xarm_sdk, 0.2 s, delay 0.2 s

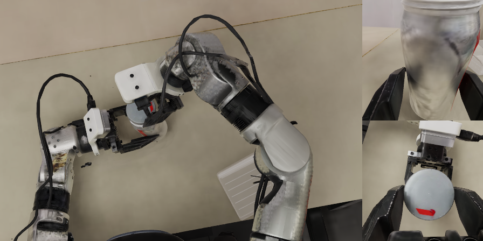R 321 -12 162, -18 56 -81, 96 28 -1, 50. L 319 -19 79, 12 -99 0, -99 -12 1, 50. Camera 56 -38 981, 28 -4 -96, -14 -99 0
right.set_servo_cartesian([321.3, -12.4, 161.8, -179.0, -35.7, 105.8])
right.set_gripper_position(517)
left.set_servo_cartesian([318.8, -18.5, 78.9, 100.9, -89.6, -4.1])
left.set_gripper_position(518)

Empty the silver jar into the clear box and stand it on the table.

right.set_servo_cartesian([317.8, -24.7, 163.2, -178.9, -35.8, 102.9])
right.set_gripper_position(94)
left.set_servo_cartesian([317.9, -21.1, 78.1, 233.2, -88.7, -136.3])
left.set_gripper_position(80)
